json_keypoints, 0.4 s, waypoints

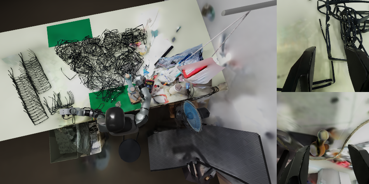R 350 -247 34, 1 -35 -94, 100 -5 3, 47. L 182 544 87, 13 87 -48, 99 -12 5, 35. Camera 77 -130 1133, 16 -3 -99, -18 -98 0
{"right": {"points": [349.5, -205.5, 146.5, 317.1, -245.4, 33.1, 383.5, -248.7, 34.8]}, "left": {"points": [166.4, 440.7, 145.1, 209.0, 541.1, 88.2, 154.7, 547.8, 85.7]}}

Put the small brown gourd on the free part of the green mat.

{"right": {"points": [342.0, -217.8, 118.0, 305.1, -274.1, 13.3, 370.9, -275.1, 11.4]}, "left": {"points": [166.3, 440.7, 145.2, 209.2, 541.2, 88.4, 154.2, 548.0, 85.9]}}
